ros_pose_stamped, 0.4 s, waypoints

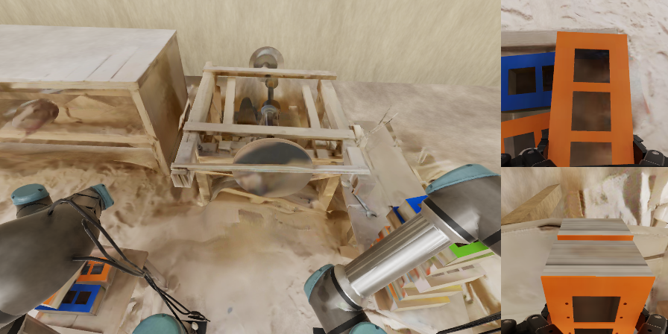R 459 -709 95, 8 52 -85, -99 15 0, 82. L 214 669 56, -26 4 -96, 14 99 0, 82. Camera -71 37 896, 68 2 -73, 4 -100 1
right_pose: {position: {x: 0.4588, y: -0.7092, z: 0.0951}, orientation: {x: -0.628, y: 0.728, z: 0.180, w: 0.209}}
right_gripper: {position: 0.0822}
left_pose: {position: {x: 0.2143, y: 0.6688, z: 0.0563}, orientation: {x: -0.067, y: -0.989, z: -0.011, w: 0.134}}
left_gripper: {position: 0.0821}

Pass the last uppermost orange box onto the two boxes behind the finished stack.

right_pose: {position: {x: 0.4579, y: -0.7100, z: 0.0930}, orientation: {x: -0.627, y: 0.727, z: 0.183, w: 0.211}}
right_gripper: {position: 0.0876}
left_pose: {position: {x: 0.2143, y: 0.6688, z: 0.0561}, orientation: {x: -0.067, y: -0.989, z: -0.011, w: 0.134}}
left_gripper: {position: 0.0704}
